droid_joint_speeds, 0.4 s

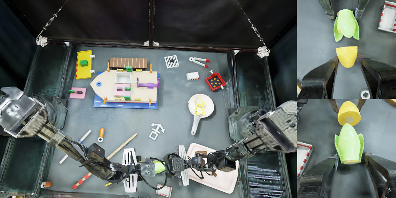R joints 36 18 48 46 -37 -21, -181 -80 17, -9 81 -58, 99 11 1, 42. L joints -30 24 10 32 37 -61, -192 5 47, 9 -48 -87, -99 -12 -3, 32. Camera -208 -18 899, 35 2 -94, 6 -100 0

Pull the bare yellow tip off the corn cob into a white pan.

[0.00, 0.00, 0.00, 0.00, 0.00, 0.00, 0.53, 0.00, 0.00, 0.00, 0.00, 0.00, 0.00, 0.80]
